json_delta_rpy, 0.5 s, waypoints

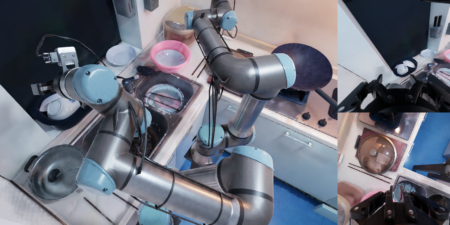R 262 -652 477, 4 -1 -100, -43 90 -2, 24. L 394 127 812, 80 -6 -59, -33 -88 -36, 88. Camera -127 299 1315, 32 -46 -83, -82 -57 0

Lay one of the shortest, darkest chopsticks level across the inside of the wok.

{"right": {"position": {"x": 105.7, "y": 110.0, "z": -124.3}, "rotation": {"roll": 0.7, "pitch": -0.8, "yaw": -8.1}, "grip": 0.28}, "left": {"position": {"x": -0.6, "y": 0.2, "z": 1.4}, "rotation": {"roll": 0.0, "pitch": -0.1, "yaw": -0.1}}}
